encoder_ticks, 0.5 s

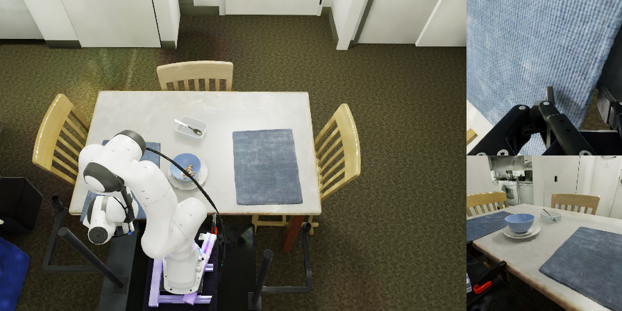R joints 47 22 23 -151 -117 142 69, 177 358 3, 55 19 -82, -77 -27 -58, 48. Camera -462 -212 1563, 54 1 -84, 4 -100 1
2578,2300,2304,330,720,3668,2829,48

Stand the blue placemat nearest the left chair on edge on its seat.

2561,2149,2306,283,833,3754,2708,0
